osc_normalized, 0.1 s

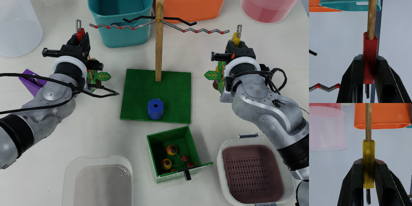R 429 -230 235, 93 -15 -34, 16 99 -1, 12. L 481 86 232, 97 -17 -18, 17 98 1, 12. Camera 80 -32 682, 45 -4 -89, -9 -100 0

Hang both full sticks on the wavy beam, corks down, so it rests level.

[0.000, 0.000, 0.000, 0.000, 0.000, 0.000, 1.00, 0.000, 0.000, 0.000, -0.004, 0.009, 0.002, 0.99]
